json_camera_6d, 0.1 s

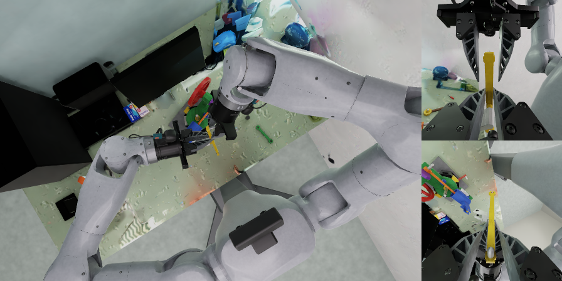R 2 -23 717, -32 51 80, 27 86 -44, 27. L -1 -5 748, 96 -21 18, 27 86 -44, 11. Camera 1154, 0 -4 -100
{"right": {"position": [0.002, -0.023, 0.717], "rotation": [0.910, -0.075, 0.407, 0.268, 0.856, -0.442], "gripper": 0.027}, "left": {"position": [-0.001, -0.005, 0.748], "rotation": [0.067, -0.473, -0.878, 0.267, 0.857, -0.441], "gripper": 0.011}}

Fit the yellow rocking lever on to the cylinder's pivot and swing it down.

{"right": {"position": [0.001, -0.020, 0.721], "rotation": [0.911, -0.077, 0.405, 0.270, 0.854, -0.445], "gripper": 0.027}, "left": {"position": [-0.001, -0.005, 0.748], "rotation": [0.066, -0.472, -0.879, 0.266, 0.857, -0.441], "gripper": 0.000}}
